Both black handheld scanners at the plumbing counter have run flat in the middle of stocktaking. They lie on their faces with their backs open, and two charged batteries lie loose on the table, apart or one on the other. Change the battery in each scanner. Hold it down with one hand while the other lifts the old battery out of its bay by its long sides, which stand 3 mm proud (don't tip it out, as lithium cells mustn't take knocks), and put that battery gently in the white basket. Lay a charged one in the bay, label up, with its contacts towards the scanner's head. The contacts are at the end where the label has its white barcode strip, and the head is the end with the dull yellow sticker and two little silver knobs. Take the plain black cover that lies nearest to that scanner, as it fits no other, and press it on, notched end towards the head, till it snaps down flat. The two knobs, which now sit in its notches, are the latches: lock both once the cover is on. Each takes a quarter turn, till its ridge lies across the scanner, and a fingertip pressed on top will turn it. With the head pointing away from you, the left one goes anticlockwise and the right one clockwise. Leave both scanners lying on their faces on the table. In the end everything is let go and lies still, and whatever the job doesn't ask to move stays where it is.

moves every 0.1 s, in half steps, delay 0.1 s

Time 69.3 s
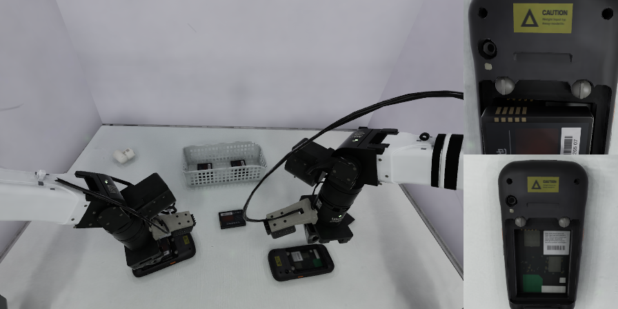C541 R544623319493600498483501599000 L454641322509598517542512410050

L504496502
L505496503
L505496503
L507496502
L507496502502502496490
L508496501
L508496501502504499490
L508496501
L507496502
hold
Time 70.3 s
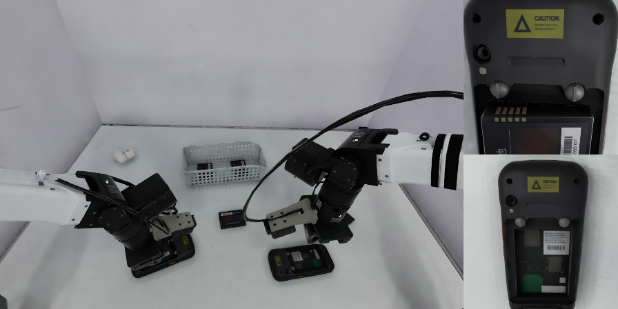C541 R544623319493600498483501599000 L455640321509598517541512410050

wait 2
L500500500
L497500497
L497504497500500500490
L496508495
L496514495498498501490
L495520494497498503490
L495522494493500504490
L496522495490500504490
L496520495487500503490
L496522493484500503490
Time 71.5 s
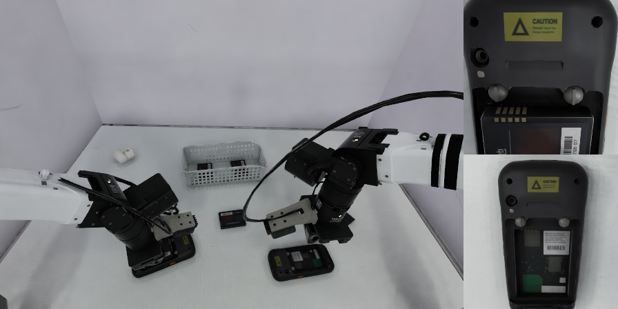C541 R544623319493600498483501599000 L456641322509598516541511409050

L491524492483500504490
L486526491481500506490
L488516492484500506490
L486508493487500506490
L486508493490500506490
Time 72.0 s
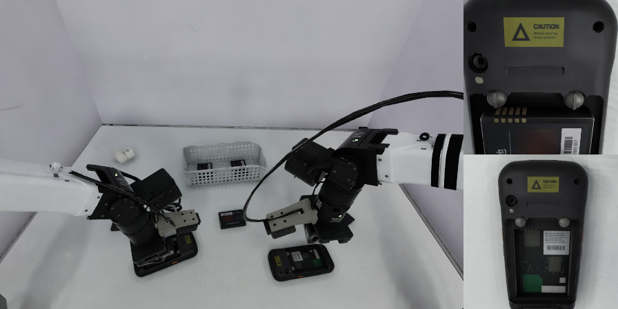C541 R544623319493600498483501599000 L457641322510599511541506409050

L486508493491500505490
L486508493493500504490
L485510492493500504490
L486508493494500505490
L486508493494500505490
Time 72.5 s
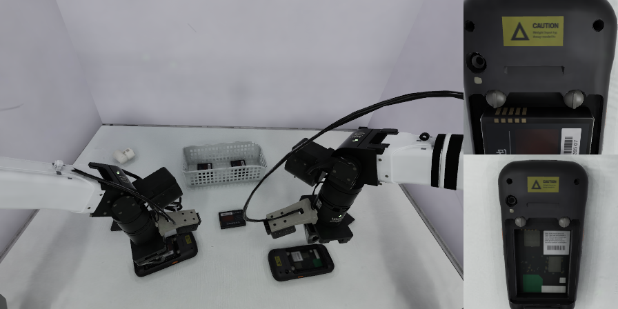C541 R544623319493600498483501599000 L457641322510599509540504408050

L486508493495500504490
L486508493495500504490
L489508494
L490508495
L492508494
